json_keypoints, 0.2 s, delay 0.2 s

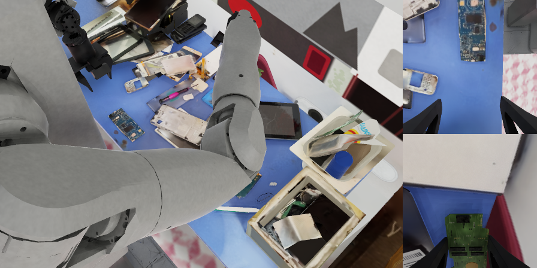R 693 81 20, 23 6 -97, 94 22 24, 41. L 286 259 114, 5 -26 -96, -100 4 -6, 61. Camera 46 -424 939, 35 38 -86, 74 -67 0
{"right": {"points": [664.9, 74.0, 136.3, 664.0, 74.3, 12.5, 721.9, 87.9, 27.2]}, "left": {"points": [279.8, 290.1, 230.1, 245.2, 260.3, 111.9, 326.1, 257.0, 116.9]}}

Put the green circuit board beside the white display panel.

{"right": {"points": [664.8, 74.3, 135.4, 682.6, 80.7, 16.5, 701.5, 85.3, 21.2]}, "left": {"points": [279.9, 290.3, 230.0, 245.1, 260.5, 111.8, 326.5, 257.2, 116.8]}}
